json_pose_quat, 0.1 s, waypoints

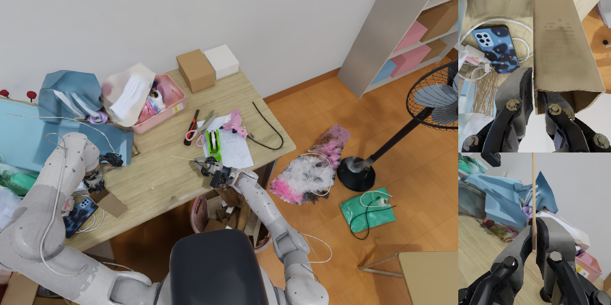R 496 120 940, 20 88 42, 76 -42 51, 2. L 353 477 948, -23 12 -96, -58 -82 4, 3. Camera 48 -29 1874, 47 1 -89, 3 -100 0
{"right": {"position": [0.496, 0.120, 0.940], "rotation": [0.310, -0.304, -0.443, -0.784], "gripper": 0.002}, "left": {"position": [0.353, 0.477, 0.948], "rotation": [0.023, -0.944, 0.302, 0.131], "gripper": 0.003}}

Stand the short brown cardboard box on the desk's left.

{"right": {"position": [0.496, 0.119, 0.940], "rotation": [0.309, -0.305, -0.442, -0.785], "gripper": 0.000}, "left": {"position": [0.353, 0.477, 0.939], "rotation": [0.017, -0.947, 0.295, 0.128], "gripper": 0.001}}
